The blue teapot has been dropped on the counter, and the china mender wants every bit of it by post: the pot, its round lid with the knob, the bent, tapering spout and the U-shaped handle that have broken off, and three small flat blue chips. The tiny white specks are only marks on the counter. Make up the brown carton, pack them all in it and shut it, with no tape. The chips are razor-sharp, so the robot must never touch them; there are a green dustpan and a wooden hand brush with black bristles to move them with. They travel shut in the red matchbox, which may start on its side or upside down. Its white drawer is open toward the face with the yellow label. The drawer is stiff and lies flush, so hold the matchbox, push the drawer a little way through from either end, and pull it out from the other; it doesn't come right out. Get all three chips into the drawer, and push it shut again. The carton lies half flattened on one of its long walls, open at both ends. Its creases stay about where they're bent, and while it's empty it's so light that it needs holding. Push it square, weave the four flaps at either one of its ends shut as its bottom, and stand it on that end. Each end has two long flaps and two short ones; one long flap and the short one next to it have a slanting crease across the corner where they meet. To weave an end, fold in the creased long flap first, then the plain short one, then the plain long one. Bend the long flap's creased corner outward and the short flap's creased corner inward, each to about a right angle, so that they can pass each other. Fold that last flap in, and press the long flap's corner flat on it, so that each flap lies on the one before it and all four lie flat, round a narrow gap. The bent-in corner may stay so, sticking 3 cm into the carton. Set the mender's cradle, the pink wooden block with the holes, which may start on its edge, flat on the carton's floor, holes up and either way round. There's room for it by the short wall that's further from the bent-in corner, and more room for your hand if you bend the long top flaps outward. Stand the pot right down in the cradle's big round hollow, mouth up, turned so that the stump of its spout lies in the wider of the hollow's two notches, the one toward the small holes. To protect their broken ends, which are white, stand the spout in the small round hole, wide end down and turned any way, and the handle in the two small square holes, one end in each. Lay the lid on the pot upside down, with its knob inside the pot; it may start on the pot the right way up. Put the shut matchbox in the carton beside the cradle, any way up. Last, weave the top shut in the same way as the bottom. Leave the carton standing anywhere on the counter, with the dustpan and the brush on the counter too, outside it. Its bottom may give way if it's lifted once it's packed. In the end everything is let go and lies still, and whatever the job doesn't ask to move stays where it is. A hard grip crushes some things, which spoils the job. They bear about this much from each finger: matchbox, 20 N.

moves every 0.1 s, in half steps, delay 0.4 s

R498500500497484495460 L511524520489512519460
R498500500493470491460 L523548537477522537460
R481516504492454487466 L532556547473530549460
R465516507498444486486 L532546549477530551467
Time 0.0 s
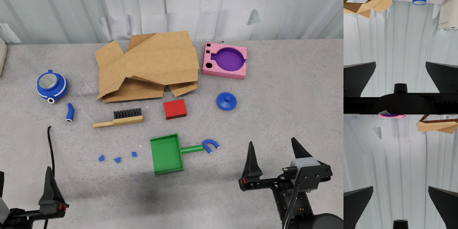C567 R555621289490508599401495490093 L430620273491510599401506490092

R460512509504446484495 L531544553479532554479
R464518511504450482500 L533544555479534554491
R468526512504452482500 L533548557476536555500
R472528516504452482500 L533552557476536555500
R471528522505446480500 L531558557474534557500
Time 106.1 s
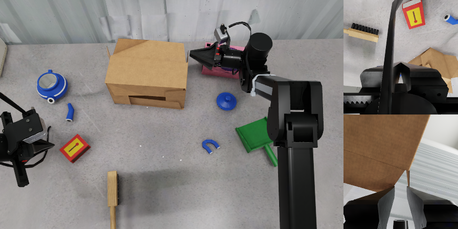C567 R517650366401500516496405471020 L431639290552582526455500589000

R498492502
hold
hold
hold
R479502505496498501500
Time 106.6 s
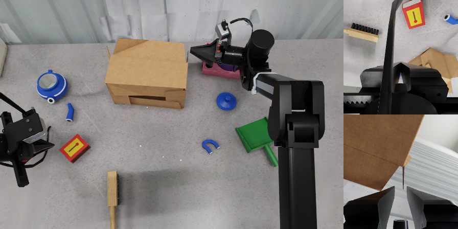C567 R517647366401499516495406465020 L431639290552582526455500589000

R458502510492494501500
R446506509492496501500
R447512505492498501500
R471510504
R493508505
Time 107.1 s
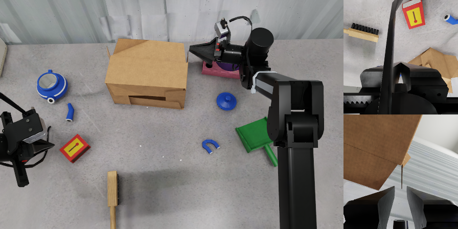C567 R515646367401499515496406465020 L431639290552582526455500589000

R502512502494502499480
R502512500494502499480
R502510500496500499492
R502510500
R502508500
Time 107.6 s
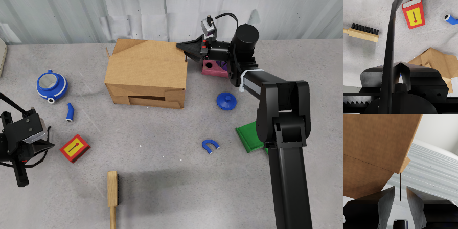C567 R506646368401499513497406467008 L431639290552582526455500589000

R502508500
R502498500
R502486500
R504472474514506498498
R505456450529512498498
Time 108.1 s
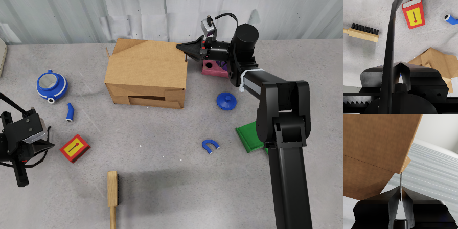C567 R506646369401499513497405468003 L431639290552582526455500589000

R503446436545510496498
R499444433549508495498
R493446430549506495498
R492450428549506495498
R492454428551504493498
R494458428551502493498
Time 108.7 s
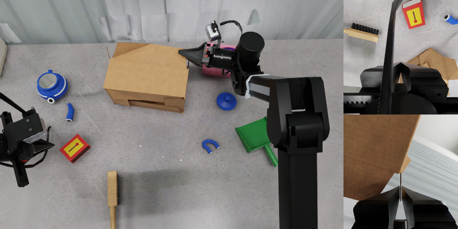C567 R507641359402499519492410457003 L431639290552582526455500589000

R494466426549500493498
R492472426549498493498
R492478424549496495498
R492480424549496495498
R494486425549494495498
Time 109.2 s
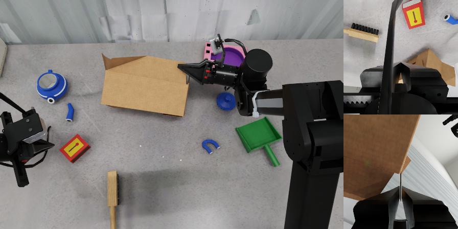C567 R506634342402498522486430430003 L431639290552582526455500589000

R494490426549492495498
R496496427549492495498
R498500427549490495498
R498506429549488493498
R499510431549488493498
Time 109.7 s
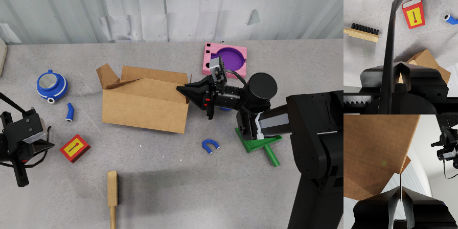C567 R505633325402497519485457411003 L431639290552582526455500589000

R499516433547488492498
R501520436547488492498
R502526440547490494498
R502532442547490494498
R503540446547490494498
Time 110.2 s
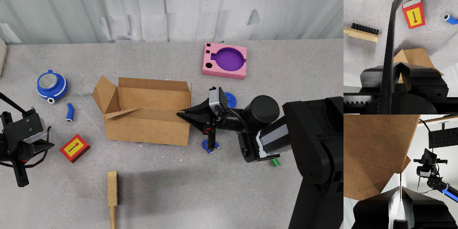C567 R506638307400498510491492401003 L431639290552582526455500589000

R503546450543492494498
R502530470527494498498
R500510488512498500498
R501502496
R500506498
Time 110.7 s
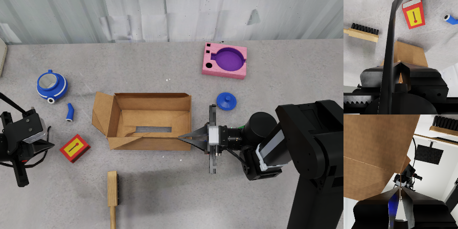C567 R506647294400501502499528404003 L431639290552582526455500589000

R500510498
R498512498
R498506498
hold
hold
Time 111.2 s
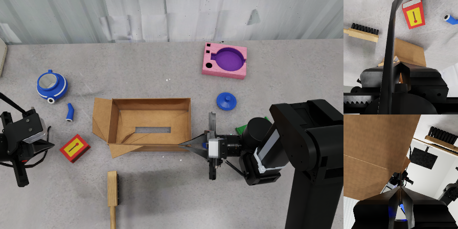C567 R507650293400501501499534406003 L431639290552582526455500589000

hold
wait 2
L555508499499520508500
L609518499496538514500
L641526499496552518500
L633534498493552519500
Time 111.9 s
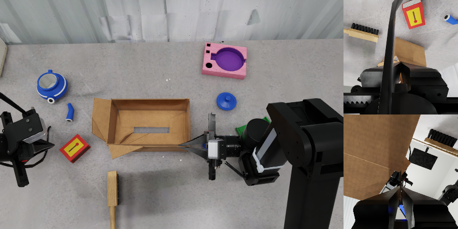C567 R507651293400501501499535406003 L431639290552582526455500589000

L601550502496532512500
L574564504499510506500
L540562499
L525550495
L516542498
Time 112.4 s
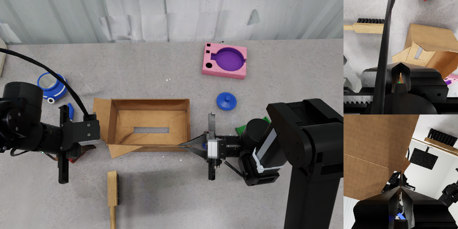C567 R506651293400501501499534406003 L457644290548587506487500599000

L518544500
L514530502
L506514501
L490482497
L478458495
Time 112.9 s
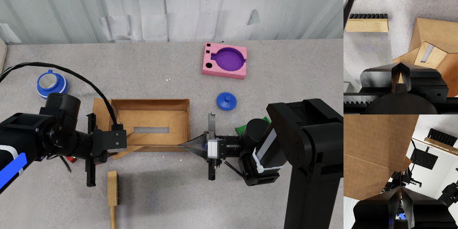C567 R506651293400501501499533406003 L466657289546588505489500599000

L490456515506490497500
L509468538513478496500
L530478563521462495500
L538482578529450494500
L540484590533442492500
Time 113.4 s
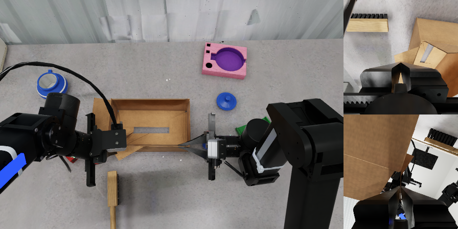C567 R506651293400501501499533406003 L464652290546588508486498599000

L541484596534440490500
L538486592531444492500
L533492583527450494500
L528516573517470496500
L527534568508486497500
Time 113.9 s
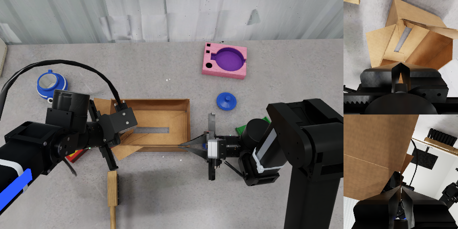C567 R506651293400501501499533406003 L472649304542583537457482588000

L515512565506494497500
L508484562
R501502496515504494498 L501474565
R499504490530506488498 L500488563
R500510488540508485498 L500508561
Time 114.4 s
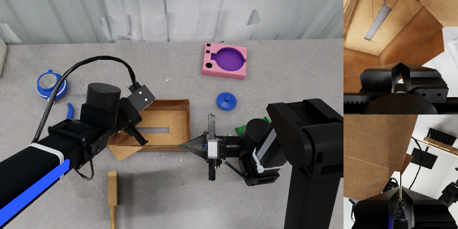C567 R506651293400501501499533406003 L480653322532576557436473572000

R500516488542508486498 L500516563
R501518490542512486498 L501530555
R499518494541514483498 L499540548
R499518496541514483497 L498528532
R501518496542514486497 L496512518
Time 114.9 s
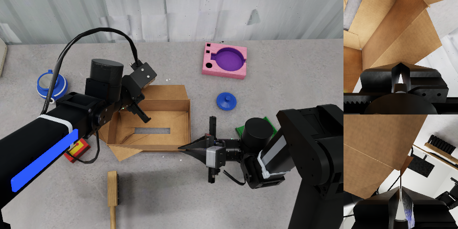C567 R506651291400506504499549413003 L480650335533575558435473571000

R502516502528512490497 L493478491
R503510508513510494497 L492456471
R502508512503508494497 L520454456487508492500
R504508513503508494497 L549468450472518482500
R504508513501508496497 L582488432453528471500
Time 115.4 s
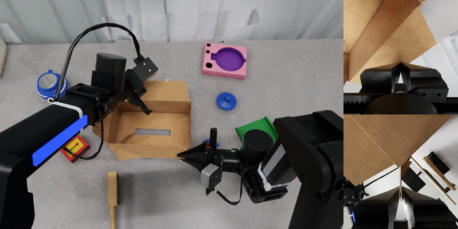C567 R506653287402512513500574433003 L480654340533575558435473571000

R504508513501510496497 L599490423446532464500
R504508513501508496497 L601496425443534462500
R503506510498506498497 L592502430443534462500
R501504506 L581524451463522477500
R501502504 L579544466483510490500
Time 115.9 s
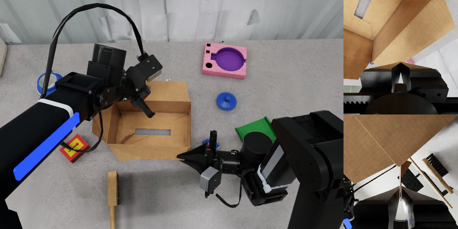C567 R506654287402512514500576435003 L489645331547579540442494581000

L579532485
L569514497
L558510506
L555516508
L538516505
